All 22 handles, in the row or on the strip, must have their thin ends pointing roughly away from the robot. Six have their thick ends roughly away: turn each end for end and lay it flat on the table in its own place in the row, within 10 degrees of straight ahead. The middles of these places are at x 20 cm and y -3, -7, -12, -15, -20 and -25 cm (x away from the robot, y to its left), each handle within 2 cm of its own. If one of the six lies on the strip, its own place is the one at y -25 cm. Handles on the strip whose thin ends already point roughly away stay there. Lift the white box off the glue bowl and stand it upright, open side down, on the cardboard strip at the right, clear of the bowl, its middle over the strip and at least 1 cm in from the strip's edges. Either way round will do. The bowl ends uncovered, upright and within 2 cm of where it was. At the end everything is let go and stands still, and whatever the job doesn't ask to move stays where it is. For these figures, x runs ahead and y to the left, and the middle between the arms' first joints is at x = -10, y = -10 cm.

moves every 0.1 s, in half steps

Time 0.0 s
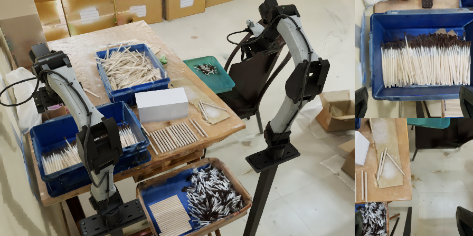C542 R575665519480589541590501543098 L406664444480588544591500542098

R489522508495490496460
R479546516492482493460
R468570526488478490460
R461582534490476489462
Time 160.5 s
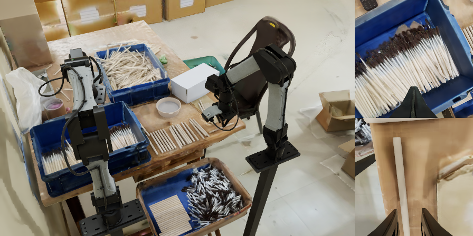C542 R552744505501600502455498589025 L427682464500591541600501498000

R513532486488500490500
R515532485488502490500
R513528486491502491500
R513528486491502491500
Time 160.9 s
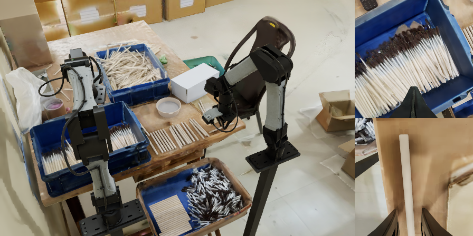C542 R553746503503600499455502589025 L427682464500591541600501498000

R515528485491502491500
R515530485488500490500
R500500500500500500500
hold
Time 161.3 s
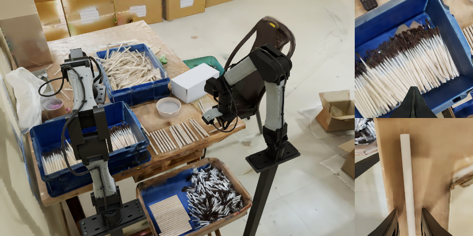C542 R553746503504600498455503589025 L427682464500591541600501498000

hold
hold
R502502499500500500474
R502502499500500500474
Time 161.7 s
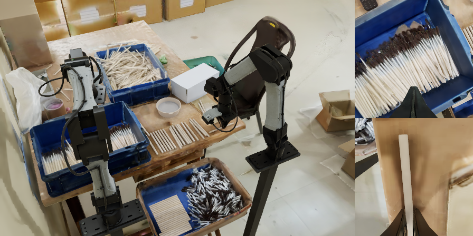C542 R553746504504600499455503589008 L427682464500591541600501498000

R502502499500500500490
R504502498
R503502496
R503502496
R496480505507500505496
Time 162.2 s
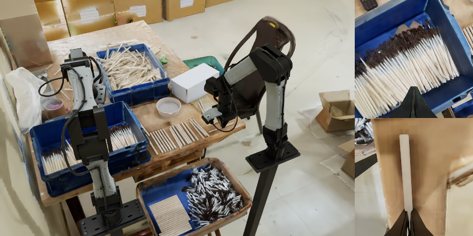C542 R552746504503600500455502589005 L427682464500591541600501498000

R488460515513500511496
R482434521521500518496
R481424524525500521496
R475448509514516513496
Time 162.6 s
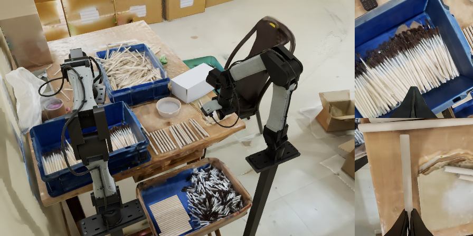C542 R549735507493599512456486589005 L427682464500591541600501498000

R472480494502534504496
R456504480492548497496
R446512479489558497496
R440514477489564497496
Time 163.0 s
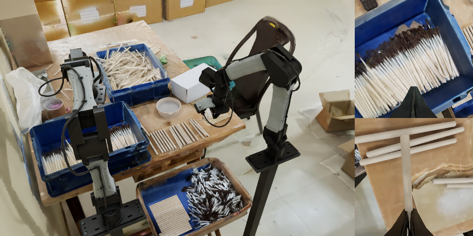C542 R541733504493599512471486595005 L427682464500591541600501498000

R440514477487566498496
R440512477487568498496
R440512477487570498496
R440514475487570498496
